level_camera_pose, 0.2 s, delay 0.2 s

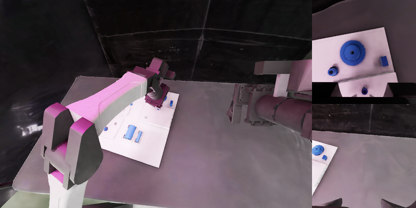R 249 351 202, 2 69 73, 100 0 -3, 74. L -13 512 342, 21 90 38, 87 0 -49, 23. Camera 566, -3 82 57, 100 3 0
R562588301502569573600500497074 L497628336521590538587500451023

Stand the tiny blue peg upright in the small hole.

L498632337521591536587499451023
